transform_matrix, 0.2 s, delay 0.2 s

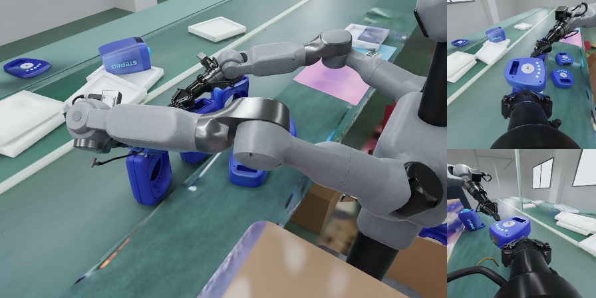R 728 167 259, 37 84 -40, 90 -43 -7, 0. L 681 323 261, 31 -59 -75, -89 -46 0, 0. Camera 43 823 888, 43 -64 -64, -83 -56 1
right matrix: 0.231 0.901 0.368 0.728 0.339 -0.429 0.837 0.167 0.912 -0.069 -0.405 0.259; gripper: 0.000
left matrix: 0.339 -0.889 0.308 0.681 -0.664 -0.458 -0.591 0.323 0.666 -0.004 -0.746 0.261; gripper: 0.000

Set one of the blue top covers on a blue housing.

right matrix: 0.219 0.899 0.378 0.737 0.317 -0.432 0.844 0.173 0.923 -0.065 -0.380 0.236
left matrix: 0.309 -0.901 0.303 0.698 -0.682 -0.432 -0.591 0.318 0.663 -0.024 -0.748 0.243
